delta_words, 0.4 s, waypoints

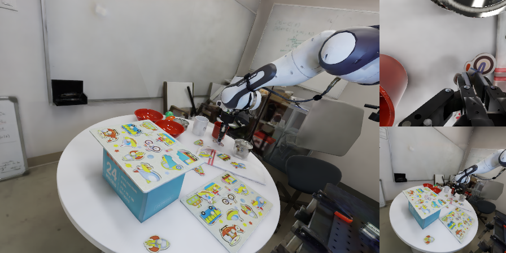R 272 436 862, 0 100 -1, -29 -1 -96, 12. Camera 485, 10 42 90, 97 -24 0

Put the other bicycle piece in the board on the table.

R right 3 up 42 near 128 cw 31 close 12
